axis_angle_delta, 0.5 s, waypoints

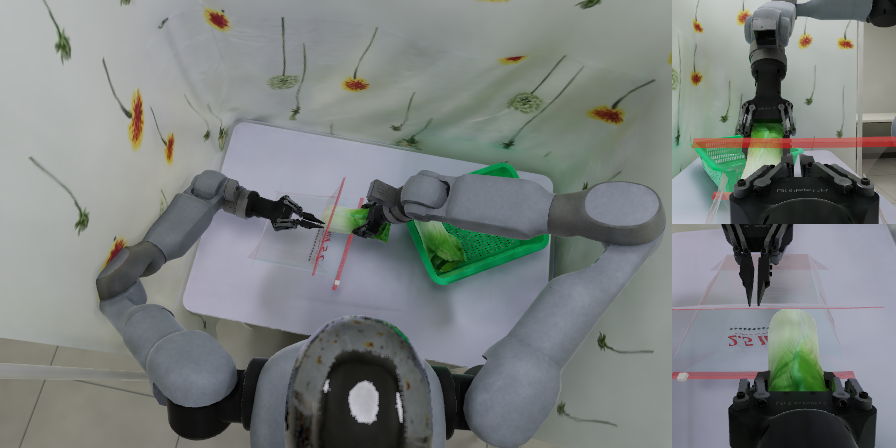R 415 -19 142, 11 43 -89, 97 -25 0, 55. L 391 70 183, -25 -97 2, -97 25 0, 9. Camera 19 24 1280, 32 1 -95, 4 -100 1

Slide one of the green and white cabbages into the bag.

right position: 1.2 4.0 -2.9; rotation: 0.69 -0.69 0.23 0.1; gripper: 1.4
left position: 0.0 0.0 0.0; gripper: 0.0
